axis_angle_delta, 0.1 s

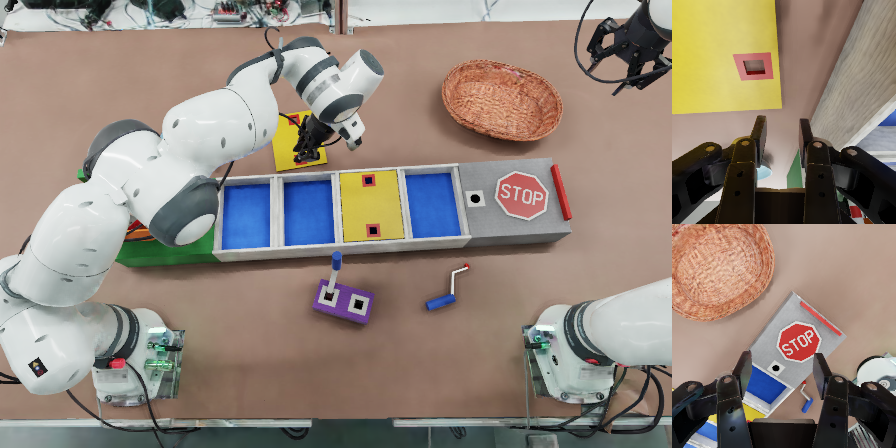R 446 -504 390, -1 0 -100, -76 -65 1, 57. L 472 131 82, -12 53 -84, -99 -15 5, 27. Camera -80 9 1036, 34 2 -94, -1 -100 -2

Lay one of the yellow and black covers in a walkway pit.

right position: 0.0 0.0 0.0; rotation: -0.38 -0.53 0.76 0.1; gripper: 5.8
left position: 0.9 -0.1 -2.7; rotation: 0.71 -0.56 0.43 3.4; gripper: 2.7
